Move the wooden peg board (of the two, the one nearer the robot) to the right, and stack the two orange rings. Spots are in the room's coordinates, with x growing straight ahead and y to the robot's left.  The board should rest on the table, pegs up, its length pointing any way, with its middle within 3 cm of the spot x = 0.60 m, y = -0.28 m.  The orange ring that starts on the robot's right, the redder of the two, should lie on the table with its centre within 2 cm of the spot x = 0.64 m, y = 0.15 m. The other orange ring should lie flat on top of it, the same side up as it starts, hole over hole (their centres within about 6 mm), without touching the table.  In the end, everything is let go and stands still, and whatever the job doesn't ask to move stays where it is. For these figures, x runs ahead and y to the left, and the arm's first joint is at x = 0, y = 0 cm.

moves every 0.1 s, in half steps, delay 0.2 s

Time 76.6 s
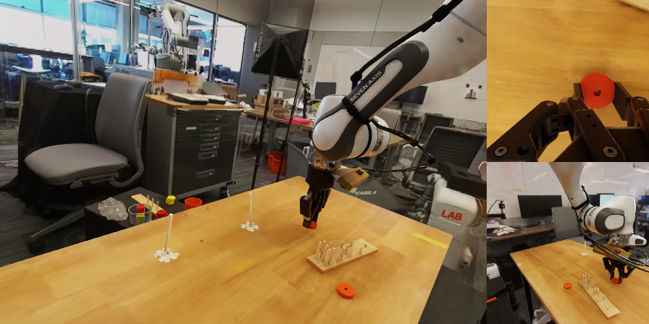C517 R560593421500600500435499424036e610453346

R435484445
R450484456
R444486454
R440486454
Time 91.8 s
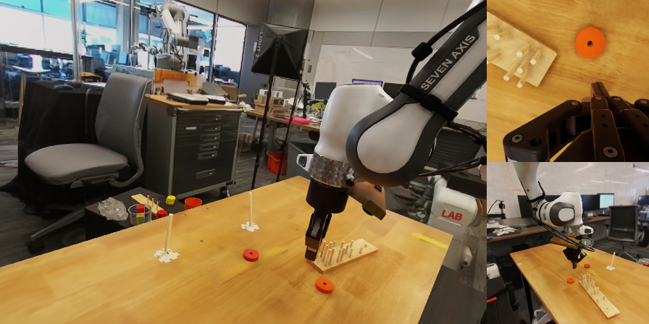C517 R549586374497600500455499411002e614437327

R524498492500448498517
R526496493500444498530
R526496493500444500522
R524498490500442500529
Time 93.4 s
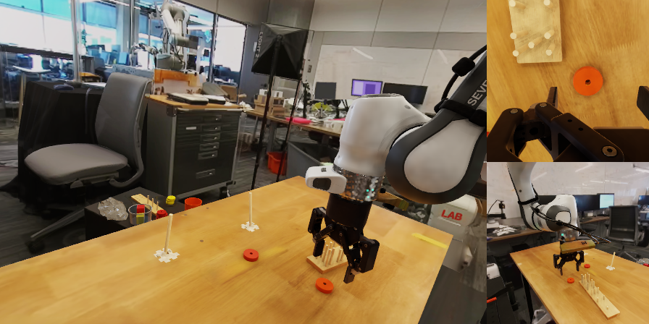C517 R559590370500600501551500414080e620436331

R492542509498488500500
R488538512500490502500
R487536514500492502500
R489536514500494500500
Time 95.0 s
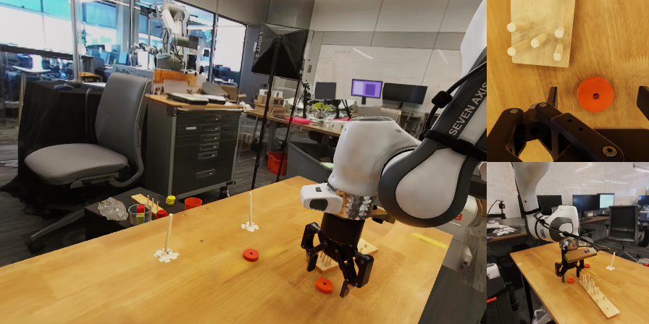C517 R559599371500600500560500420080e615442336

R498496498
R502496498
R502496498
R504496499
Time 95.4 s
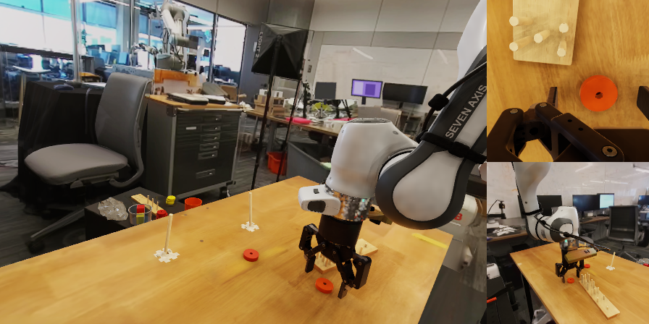C517 R558600371500600500561500421080e614442336

R502496498
R502496498
R502496498
R502496498
R502496498
R502496498
R503496496
R503496496
R503496496
R503498496
R503498496
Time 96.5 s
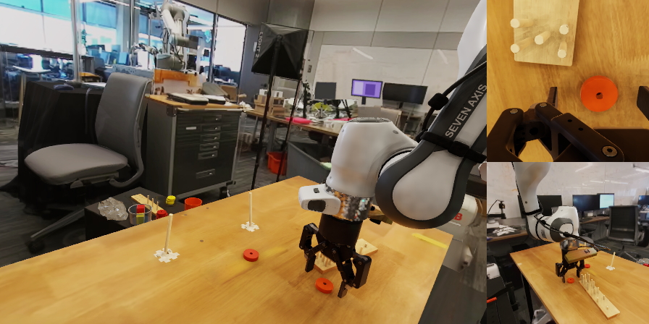C517 R558600371500600500561500420080e614442336

hold
hold
hold
hold
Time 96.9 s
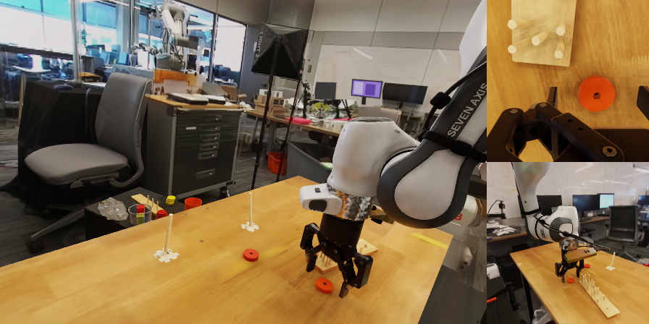C517 R558599370500600500561500420080e615442336

hold
R498500500498498500460
R498500500498498500460
R498500500498500500460
R498500500500500500460
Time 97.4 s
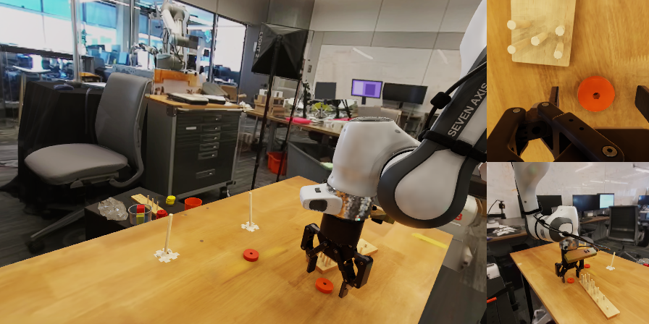C517 R558599370500600500561500421073e615442336

R500500502500500500460
R500500502500500500460
R500500502500500500460
R500502502500500500465
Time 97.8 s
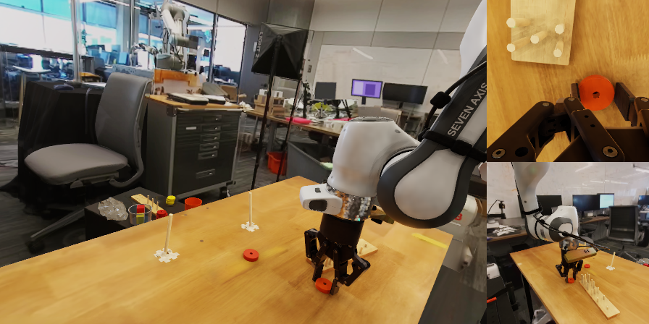C517 R558599370500600500561500421038e615442336

R500502502500500500465
R500502500500500500465
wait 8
R500488500
R500474502
R475452513
R450430525
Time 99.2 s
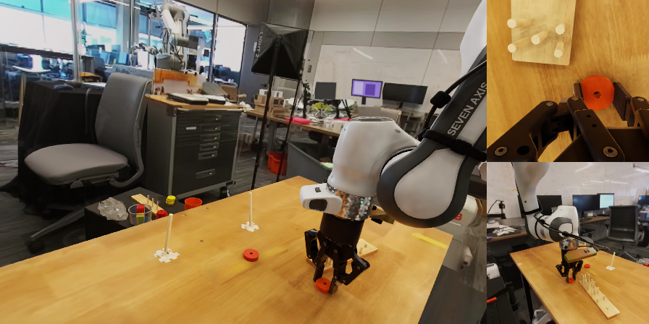C517 R558599370500600500561500420036e615441336

R428436537500502500490
R415450540
R410472542498506500490
R431492529496506499490
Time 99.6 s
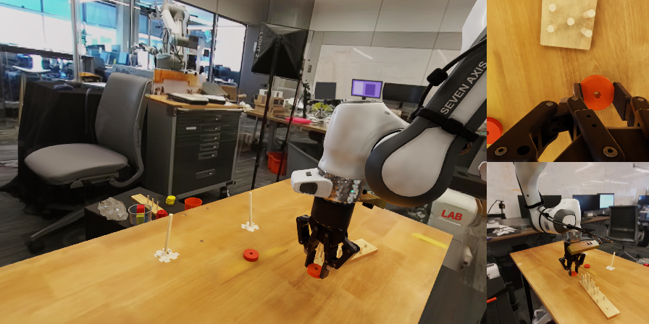C517 R551592374499600501561501421036e617440335

R427508531496506497490
R421516531496506497490
R407518537496506497490
R423518528498506500490
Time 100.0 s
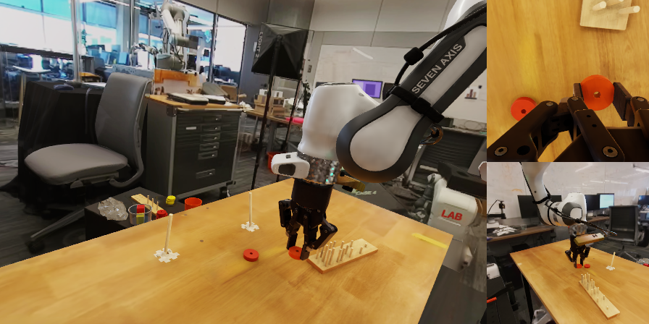C517 R542587379499600501560501420036e615442336

R422522525498508500490
R428524523498508500490
R430522523498508498490
R439520519498508498490
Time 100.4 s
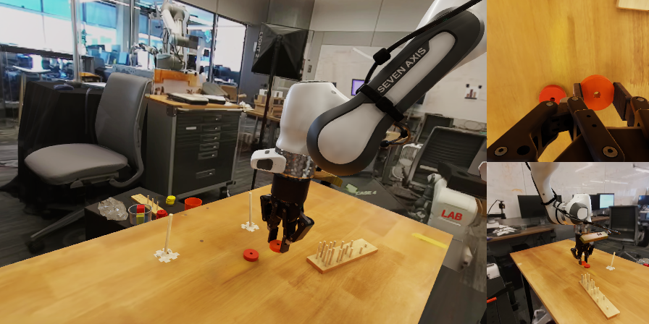C517 R532588384499600501560501420036e610447339

R448526514498508498490
R457530512498508498490
R464530509498506498490
R468530508498506498490
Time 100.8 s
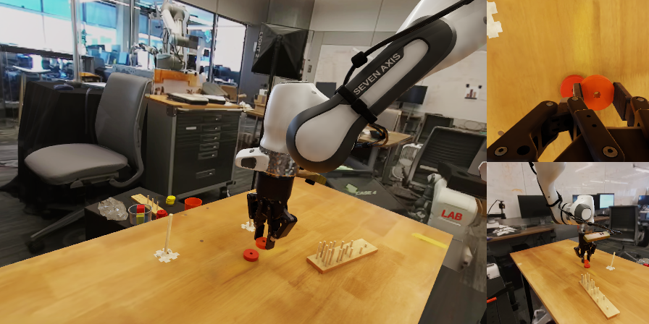C517 R525589387499600500559501420036e607452341

R470526506498506498490
R475522503498506498490
R480522500
R484526497
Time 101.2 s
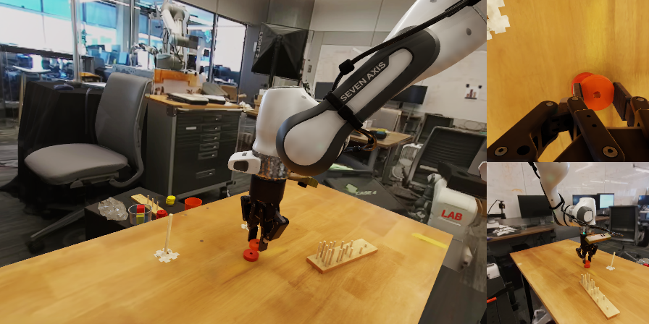C517 R522592389499600500559500419036e604456342

R489528496
R489524494
R489518496
R489512496
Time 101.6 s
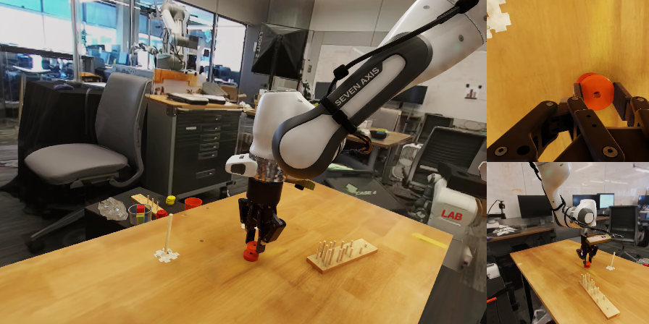C517 R521594389500600499559499419036e603458343

R489510496
R489510496
R489510496
R493510497
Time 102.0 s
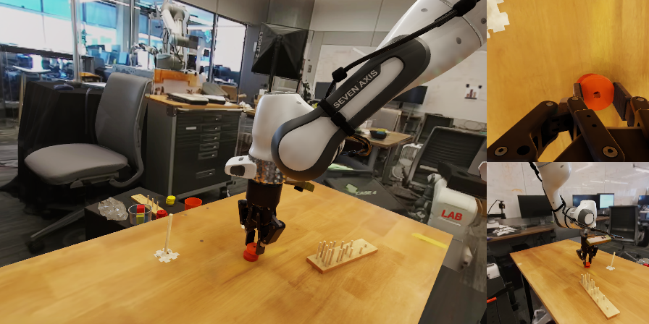C517 R521595389500600499559499419036e603458343

R496508501
R499504504
R501500504
R504498503
